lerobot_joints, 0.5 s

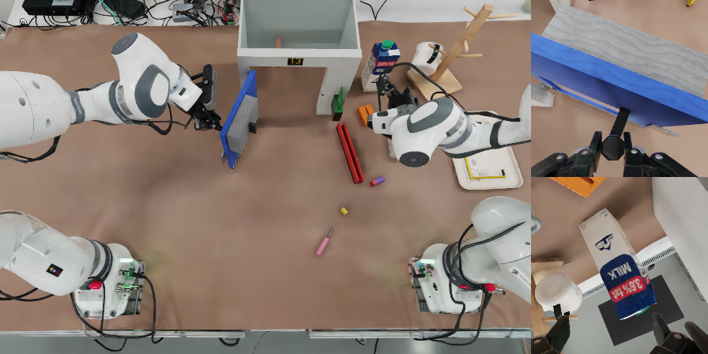R joints -65 20 85 -151 -142 120 -10, 560 -390 197, 93 -13 -33, 26 88 39, 85. L joints -29 -5 -7 -139 -36 144 80, 402 182 210, -1 -42 -91, -100 -4 3, 23. Camera -89 21 1043, 35 1 -94, 0 -100 -1
{"right_j1.pos": -65.0, "right_j2.pos": 20.1, "right_j3.pos": 85.0, "right_j4.pos": -151.4, "right_j5.pos": -141.9, "right_j6.pos": 120.0, "right_j7.pos": -9.6, "right_grip.pos": 100, "left_j1.pos": -28.5, "left_j2.pos": -4.7, "left_j3.pos": -7.0, "left_j4.pos": -139.2, "left_j5.pos": -36.2, "left_j6.pos": 144.1, "left_j7.pos": 80.1, "left_grip.pos": 27}

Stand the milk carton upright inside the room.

{"right_j1.pos": -51.3, "right_j2.pos": 21.3, "right_j3.pos": 68.6, "right_j4.pos": -145.0, "right_j5.pos": -152.3, "right_j6.pos": 123.8, "right_j7.pos": -30.1, "right_grip.pos": 100, "left_j1.pos": -27.8, "left_j2.pos": -4.8, "left_j3.pos": -6.4, "left_j4.pos": -139.2, "left_j5.pos": -34.9, "left_j6.pos": 144.0, "left_j7.pos": 79.8, "left_grip.pos": 0}
